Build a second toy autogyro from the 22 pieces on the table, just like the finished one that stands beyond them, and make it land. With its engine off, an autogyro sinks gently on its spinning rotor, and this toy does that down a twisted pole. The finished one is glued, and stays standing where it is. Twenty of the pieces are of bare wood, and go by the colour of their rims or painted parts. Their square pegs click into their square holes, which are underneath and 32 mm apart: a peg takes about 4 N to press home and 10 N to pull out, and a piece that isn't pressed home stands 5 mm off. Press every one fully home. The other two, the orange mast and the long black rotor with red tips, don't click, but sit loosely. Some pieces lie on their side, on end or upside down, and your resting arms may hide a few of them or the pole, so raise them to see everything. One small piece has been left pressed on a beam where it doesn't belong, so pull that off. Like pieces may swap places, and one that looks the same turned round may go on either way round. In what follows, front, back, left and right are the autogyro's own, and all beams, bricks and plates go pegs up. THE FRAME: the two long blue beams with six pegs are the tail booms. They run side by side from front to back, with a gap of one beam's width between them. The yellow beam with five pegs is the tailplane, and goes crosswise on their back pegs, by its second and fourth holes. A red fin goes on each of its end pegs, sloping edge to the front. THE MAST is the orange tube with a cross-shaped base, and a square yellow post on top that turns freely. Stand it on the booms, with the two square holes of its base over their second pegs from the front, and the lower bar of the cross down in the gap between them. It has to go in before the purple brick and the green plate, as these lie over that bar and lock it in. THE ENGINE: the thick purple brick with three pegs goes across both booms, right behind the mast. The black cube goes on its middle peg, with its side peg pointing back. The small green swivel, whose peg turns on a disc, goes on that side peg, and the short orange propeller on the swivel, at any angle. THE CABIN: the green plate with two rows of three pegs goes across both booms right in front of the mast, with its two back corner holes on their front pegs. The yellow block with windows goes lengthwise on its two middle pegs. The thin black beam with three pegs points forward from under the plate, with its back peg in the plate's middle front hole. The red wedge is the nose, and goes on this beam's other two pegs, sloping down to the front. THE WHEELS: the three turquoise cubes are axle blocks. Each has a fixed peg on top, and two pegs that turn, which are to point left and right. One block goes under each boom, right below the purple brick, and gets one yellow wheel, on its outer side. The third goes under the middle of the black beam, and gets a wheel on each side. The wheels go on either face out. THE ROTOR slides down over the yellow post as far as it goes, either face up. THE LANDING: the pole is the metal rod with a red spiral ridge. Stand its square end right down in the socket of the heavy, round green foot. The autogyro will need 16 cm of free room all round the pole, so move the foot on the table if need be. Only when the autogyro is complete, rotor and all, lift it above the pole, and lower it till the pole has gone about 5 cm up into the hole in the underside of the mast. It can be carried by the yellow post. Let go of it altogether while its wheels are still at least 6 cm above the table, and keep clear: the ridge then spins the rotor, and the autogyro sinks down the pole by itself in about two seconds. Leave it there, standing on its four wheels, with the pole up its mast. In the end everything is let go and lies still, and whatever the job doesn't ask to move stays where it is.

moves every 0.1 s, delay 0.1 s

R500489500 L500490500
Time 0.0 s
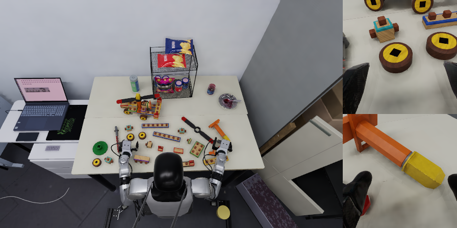C558 R590780373529536588595499469083e559759290 L438779371506537593599506491083e447762283

R500479500 L500480500
R497460499503495499500 L494462499503502500500
R495447498506491498500 L488449498507505500500
R489442497505484498500 L478445496505506499500
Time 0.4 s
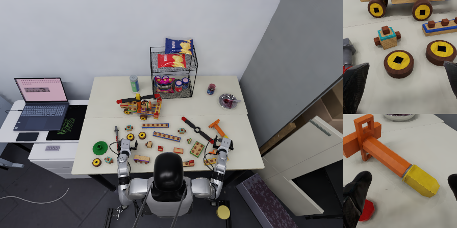C558 R590771373527534590596498472083e562758290 L437771370507536593599507490083e444760283

R485444496502480499500 L471446494502506497500
R483454495496480501500 L464452493494502497500
R482463494491481503500 L460458491488498498500
R485478495489486504500 L468473492487495497500
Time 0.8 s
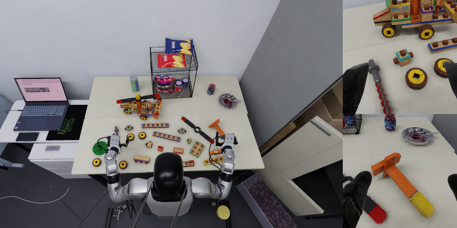C558 R585751373507532594600495494083e571751290 L426753369512536592598508484083e433753286

R490489495491491503500 L478486493491494495500
R494496496493495503500 L487493496495494494500
R497497497495497502500 L488493497497495496500
R499496498496498502500 L490492498497496498500
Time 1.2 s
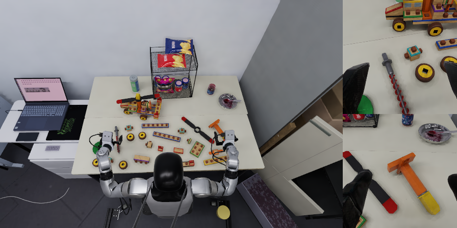C558 R581746372495542591600497507083e576744293 L419747367509545589599503488083e427745290

R499496498496498501500 L490492498497496498500
R499495498496498501500 L490491499498496498500
R499496498496498501500 L490492498498496498500
R500498498497499502500 L492494499499497498500
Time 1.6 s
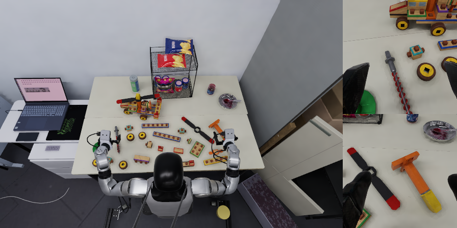C558 R580745371491546589599498511083e578741295 L417745367507548587600501491083e426743292

R502499499 L495496499
R503499500 L496496500
R503498500 L496496500
R503498500 L497496500
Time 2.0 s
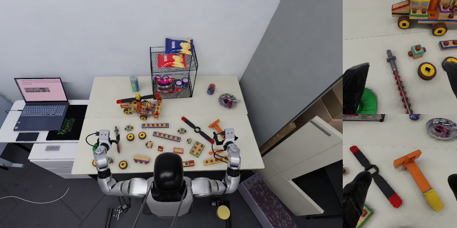C558 R579745371490547588599499512083e578740295 L416745366507549587600499493083e425742292

R502499500 L497496500
R502499500 L498497500
L498498500
hold
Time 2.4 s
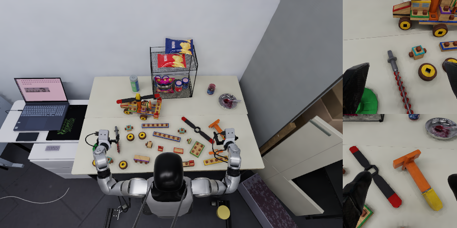C558 R580745371490547588599500512083e579740295 L416744366506549587600499493083e425742293

hold
hold
hold
R496501496498496498462 L514502495499505501462
R492502493497491496462 L529505491498510502462
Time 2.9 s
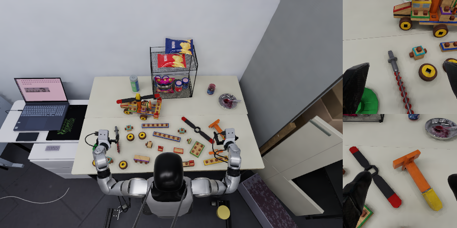C558 R580745371490547587599500512076e579740295 L416744366506549587600499493077e425742292

R488504490495488495476 L540506488498514503475
R489503494497490497495 L531505491498511502493
R490503494497490497500 L530506491498511502500
R490505493496489497500 L534509489497512502500
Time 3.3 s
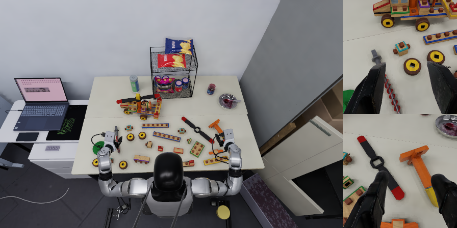C558 R577745368482552583597496523045e581737293 L426745363516551585598502480046e426743290

R490506491495487496500 L541511487497514502500
R493505494496491497500 L531509490497511501500
R494505494496491497500 L530510490497511501500e499500492
R492505493495490498500 L534512488497512501500e499499492
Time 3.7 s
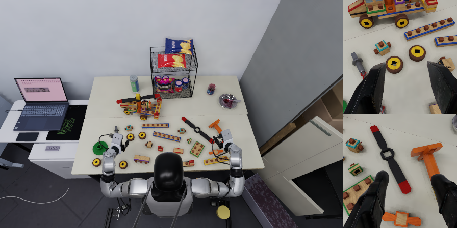C558 R573747365473557578593495537045e582733291 L437747360526553581594503467046e427744289

R492506492495488497500 L542512487497515502500
R494505494496492498500 L531507491499511501500
R495506494496491498500 L531509490498511501500
R494506493495490498500 L534511489497511501500
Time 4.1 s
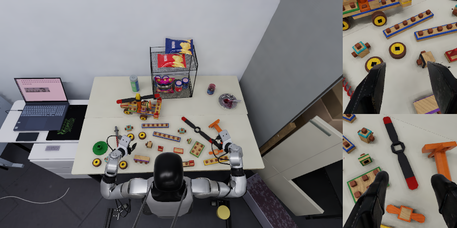C558 R570748363465562570587495548045e583730290 L449749357536556575588505454046e426744288

R493507491495488498500 L541514486496514502500e498497500
R495506494496491499500 L530511490497510501500e495493496
R495506494496491499500 L531511489497511500500
R494506493496490499500 L536510489498512499500
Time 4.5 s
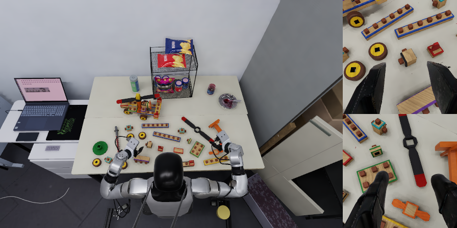C558 R568750360457566562580497559045e584727290 L459753353544559568581506442046e426743289

R493506492496487498500 L541513486497515501500
R496505494497491499500 L530511489497511501500e498495506
R496506494497491499500 L530513488496510501500e497493507
R494506493497489499500 L535512488497512500500
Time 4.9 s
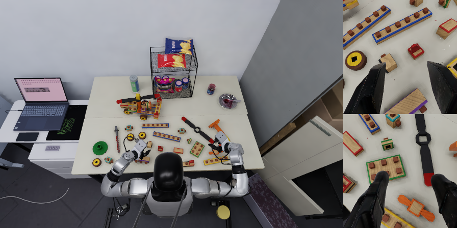C558 R565752357450569552572499570045e584725290 L470756350551561560572507431046e426743292

R492507492497487499500 L542513486496514500500
R495505495498490499500 L530511488497510500500
R495505494499490500500 L530514486495510501500e504501515
R494506493499489500500 L533515486496512501500e506501518
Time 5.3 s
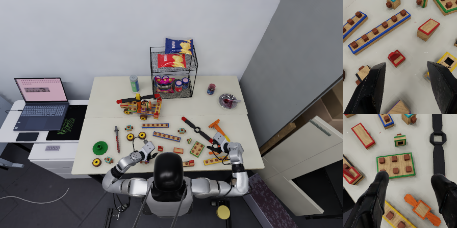C558 R562753355444571543562502579045e584724291 L482758347558563551562506422046e427742298

R492507491499487500500 L541514485496515501500
R494506494499490500500 L529513488496510500500
R494506493500490501500 L527514488496509501500
R492507492500488502500 L531516487496511502500e515505521
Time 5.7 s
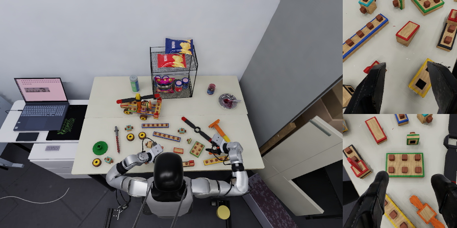C558 R560755352438571534550503586045e584725292 L493762343564565541550505414046e430743305

R490509490501486503500 L539516487496514502500e521504527
R493507493500490502500 L527514489496509502500
R493507493501491502500e500500500 L528514488497509501500
R491508492501489503500e500500501 L532514488497511502500
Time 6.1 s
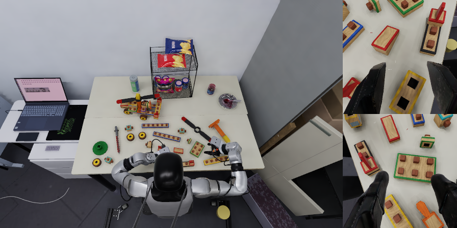C558 R557758349432569525538504593045e584727292 L503766340567568530538503408046e436745313

R489509489501487505500 L538515488498514502500
R492507492501490504500 L526513491498510503500e518500516
R491507492501490504500 L525515491498509503500e518499514
R490509491502489504500 L532514488498511501500
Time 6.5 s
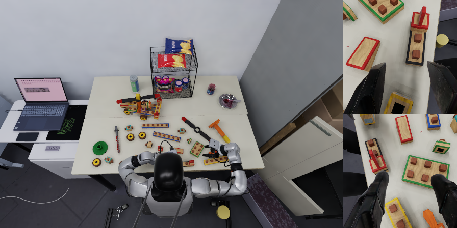C558 R554760346427566516525504597045e584727293 L514770336568571519526502403046e444747319

R487511489502487505500e499504502 L539517486497513501500
R491508491502491504500e500498502 L528512491499510501500
R488511489502489506500 L514507496500505501500
R485513487502487508500 L506501498
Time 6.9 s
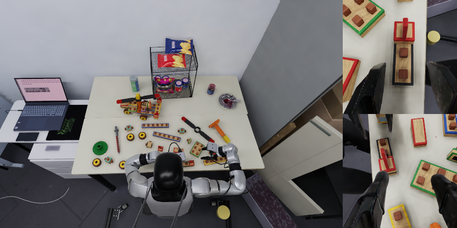C558 R550764343422562507511503599045e583729293 L523775333568573509514499401046e451747323

R486513488502487507500 L505498498
R490513488501490505500 L505497498
R491512490501492504500e499502503 L506497499
R492510491501494504500e500499503 L506497498
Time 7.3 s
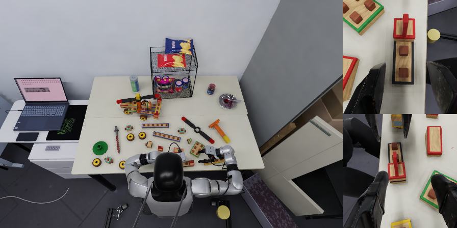C558 R546768339417556497497502600045e582734294 L523776333568573509514499401046e451747323

R492508493501495504500 L504497499
R492507494500496504500 L502498500
R493506495500496504500
R495506495500497503500
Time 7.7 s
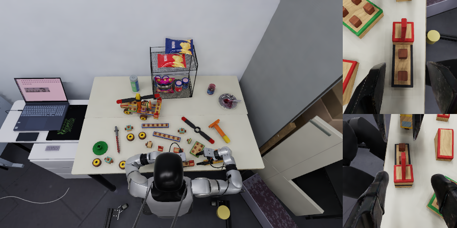C558 R543771337415553492491501600045e581734295 L524776333568572509513500401046e452747323

R495506495501497503500e500498504
R495505496501497502500e501495505
R496503497
R497501498
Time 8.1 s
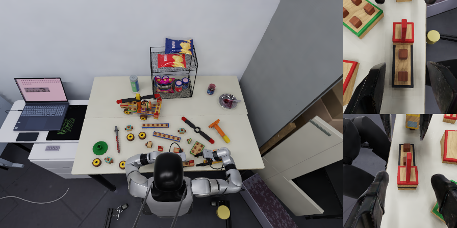C558 R542773335415551489487500599045e581734296 L524776333568572509513500401046e452747323

hold
hold
hold
R493511501500502501500 L510511503500501499500
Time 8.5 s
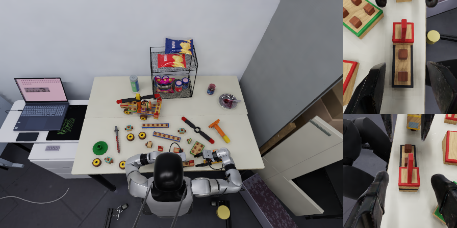C558 R541773335414551489487500599045e581734296 L524775333568572509513500401046e452747323

R487522501500503502500 L519522506500502499500
R490520500 L515521506
R492516499 L509518504
R492513499 L507516501
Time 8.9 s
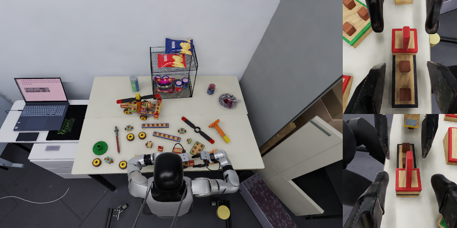C558 R538778335413549491490500599045e579738297 L529780334570571507511500401046e455748323

R491512499 L506515502
R494510499e499500504 L504513501
R496506499499500499460e500498503 L501508500500500500460
R498503498499500500460 L500505499500500500460
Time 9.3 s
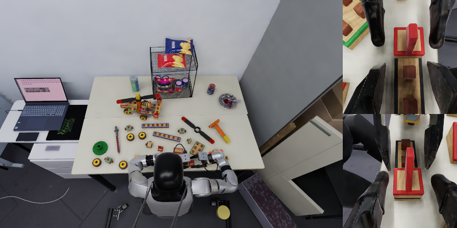C558 R536781335414550491490499599038e578739297 L531784335570571508511501401039e457749323

R498501498499500501470 L499503498499500500468
R498501498499500501470 L499503498499500500470
R499501498499500500470 L499503498499500500470
R498501498 L499502498499500501470
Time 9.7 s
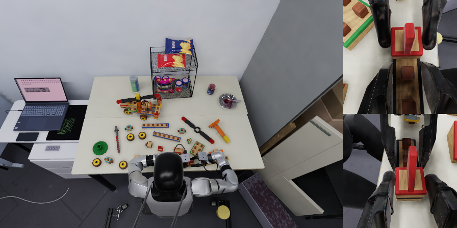C558 R536782335414550491490500599030e579739298 L532785335570571508510501401030e457749323

R498499498 L499504498
R499498498 L499505498
R498495498 L499506498
R498492499 L499507498
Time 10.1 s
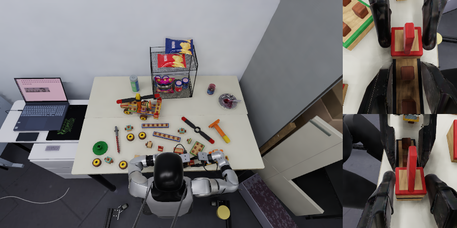C558 R536782335414550492491500600030e579738297 L532785335570571507510500401030e457749323

R498489499 L498507499
R497486500501498503490 L497508499
R495483501502498503490 L496508500
R494480502503498504490 L495508501500498503490
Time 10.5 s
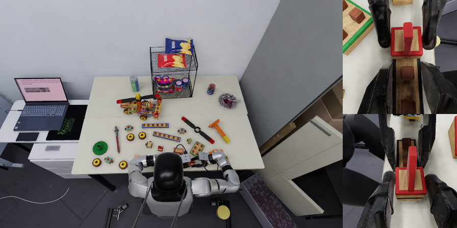C558 R537781334415552491492504600030e580736297 L533784334572569506509500400030e457749323

R493479503504498504490 L494509501500498504490
R492479503504498505490 L492510502500498504490
R491478504505498506490 L491512503500498505490
R490477504505497506490 L491509502500498505490
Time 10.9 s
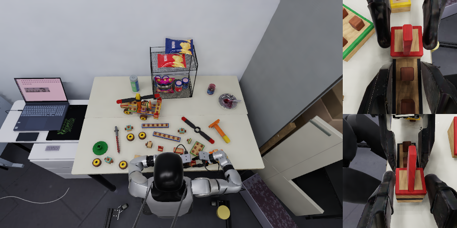C558 R538779334416554491493505600030e581734296 L535783334574567506508500400030e457749323

R490476504505497507490e503489504 L491508501499498506490
R490478504505497507490e502491504 L490510501499498506490
R490482503505497507490 L489512501499498507490
R490485503505497506490 L488514500499498507490
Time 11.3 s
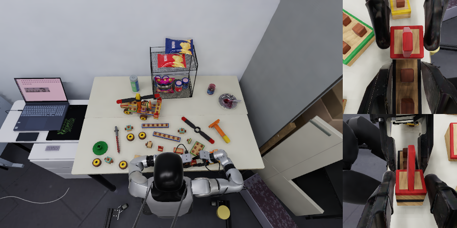C558 R538776334416554492494506600030e582731296 L535781334576565506508500400030e457749323

R490486503505496506490 L488514500499498507490
R490487503505496506490 L489514500498499507490
R491487504505497505490 L488515501498498507490
R492488503505497505490 L489515500498499507490
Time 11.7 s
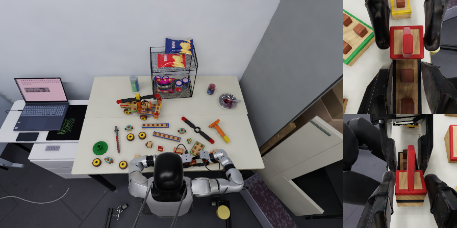C558 R538775334416553491493505600030e582730296 L535781334576565507508501400030e457749323

R492488503505497505490 L489515500498498507490
R492488503505497505490 L489515500498498507490
R492488503505497505490 L489515501498498507490
R492488503505497505490 L489515500498498507490
R492488503505497505490 L489515500498498507490
R492488503505497505490 L489515500498498507490
R492489503505497505490 L489515500498498507490
R500500503 L493509499499499504490
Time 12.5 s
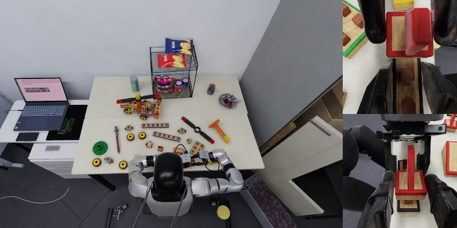C558 R535771334413548491489500599030e582731297 L533784334572569507510501400031e457749323

R504504501 L496503500
R504504501 L498501500
R503503500 L498501500
L498502500
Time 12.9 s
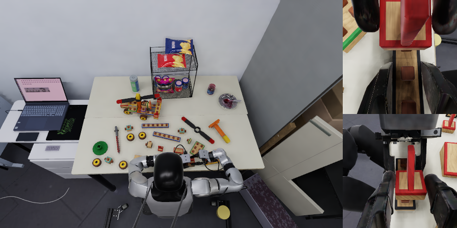C558 R535772335413549491490500599030e582731297 L532785334571570507510500401030e457750322

hold
hold
L499501500499500501515
L499500500499500501515
L499500500500500501513
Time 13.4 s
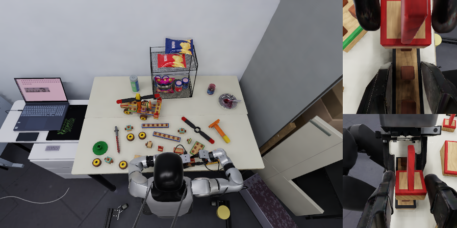C558 R535772335413549491490500599030e582731297 L531786334569572507511500401037e457750322

L507493500500501496500
L507493499500501496500
L506494500500501497500
L502497501
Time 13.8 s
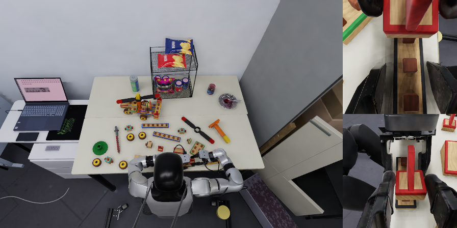C558 R535772335413549491490500599030e582731297 L531786335569572508511500401044e456749322

L497491500
L493484500
L487473497
L482467498
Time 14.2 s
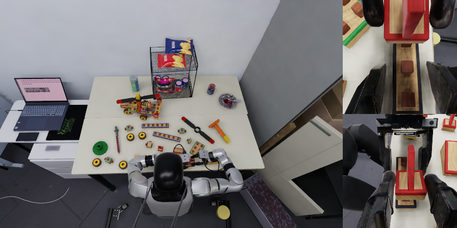C558 R535772335413549491490500599030e582731297 L530783334570571507510499401044e455748323

L483469497
R511500500501508501490 L490481497
R522501500501516502490 L496493498
R529498501502522504490 L498499500
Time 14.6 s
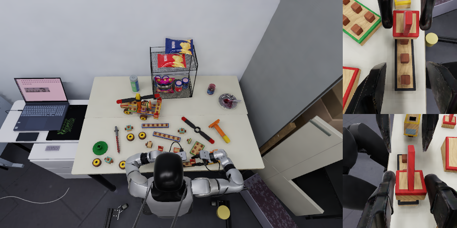C558 R538773334413550495495501600030e583730295 L526774334570571506510499401044e452746324

R529495505504523504490
R529494506505523504490
R530494506505523504490
R531494505505523504490
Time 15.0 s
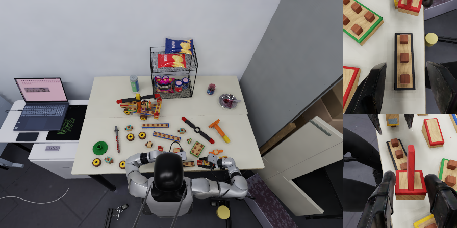C558 R549773333414547520522500597030e584726287 L525774334570571507510499401044e452746324

R532495505505523504490
R532495505505523503490
R533496504504524503490
R533497502504524503490
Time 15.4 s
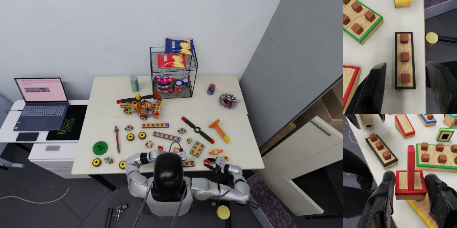C558 R559773334421543544548498588030e584724282 L525774334570571507510499401044e452745324

R534497502504524504490
R534498502503524504490
R535500501503524503490
R535501500503524503490
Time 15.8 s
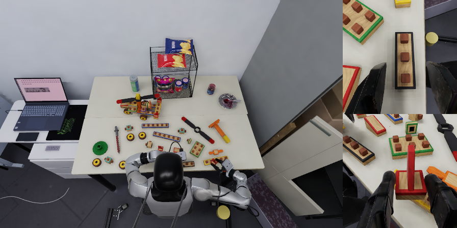C558 R570772334435538566571497571030e584724277 L525774334570571507510499401044e452745324

R535502498502524503490
R536503498502524503490
R536504497502524503490
R536507497502524503490
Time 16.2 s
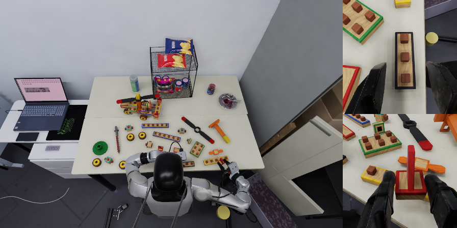C558 R581772335455533583587498549030e583726273 L525774334570571507510499401044e452745324

R536509495501524503490
R536512495500523503490
R532512495500521502490
R525511495500516502490
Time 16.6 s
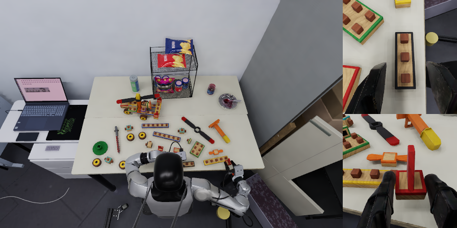C558 R593775335478529593597500523030e581729271 L525774334570571507510499401044e452745324

R517513495499511501490
R512515495499508501490
R509517494498506501490
R507516494498504501490
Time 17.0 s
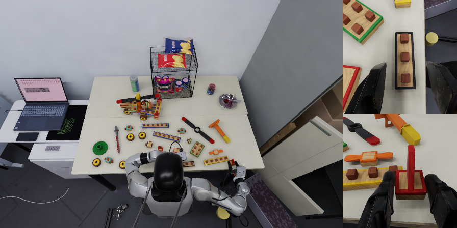C558 R599778335490527596599502510030e580734271 L525774334570571507510499401044e452745324

R505514494497503500490
R504513494497503500490
R503513494497503500490
R503513494498503501490
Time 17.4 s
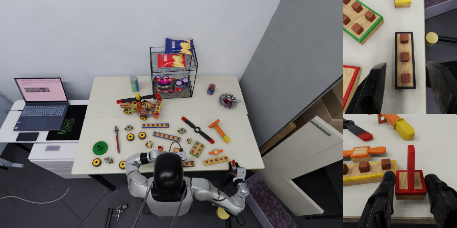C558 R600781335494527596600502506030e578737272 L525774334570571507510499401044e452745324

R503511494
R502508494
R500506495
R499506495
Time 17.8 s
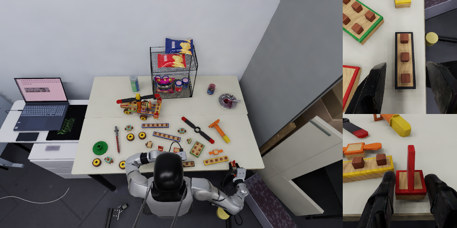C558 R601783335496527596600502504030e578739272 L525774334570571507510499401044e452745324

R499505495
R500504496
R500502498
hold
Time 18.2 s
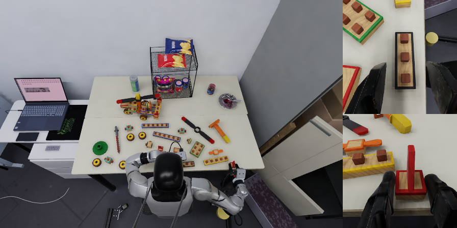C558 R601784334496528596600503504030e577739272 L525774334570571507510499401044e451745324

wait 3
R501500499500500500516 L486497500498500498500
R500500500500500500516 L471495499497499497500
R500500500500500500513 L467493498496499495500
R500495495 L469490495497501495500
